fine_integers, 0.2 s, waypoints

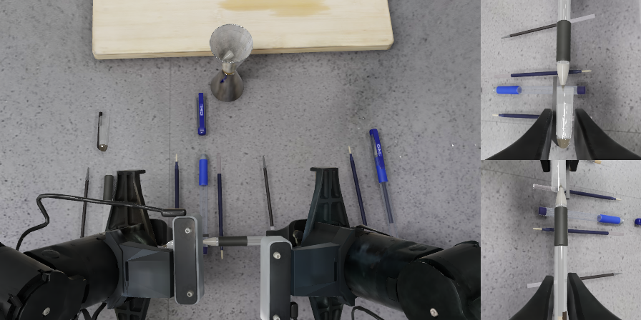R 269 -75 74, 31 47 -83, 93 2 36, 10. L 270 35 65, 31 -48 -82, -94 -2 -35, 14. Camera 154 5 718, 30 -6 -95, -2 -100 6
26927,-7463,7429,-19484,-21739,-8920,988,27026,3532,6547,19710,-21277,9056,1441

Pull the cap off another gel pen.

26477,-8481,7334,-19763,-22444,-9949,0,29220,5236,7230,19739,-21263,8794,0
